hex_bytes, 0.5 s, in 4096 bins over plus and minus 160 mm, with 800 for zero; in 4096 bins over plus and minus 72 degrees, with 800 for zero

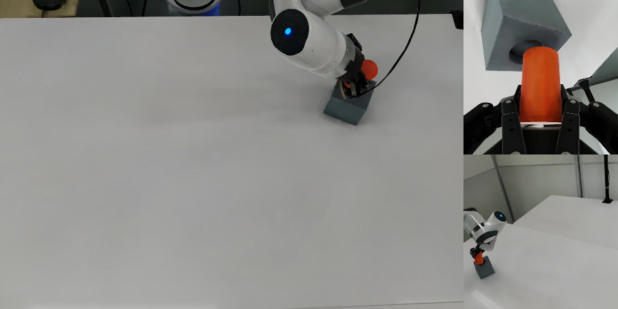R 328 728 539, 64 71 29, -11 -29 95, 46. Camera 865, 3 91 42, 100 -3 0

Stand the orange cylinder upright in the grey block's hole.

83C71E87F8008007FBF0E
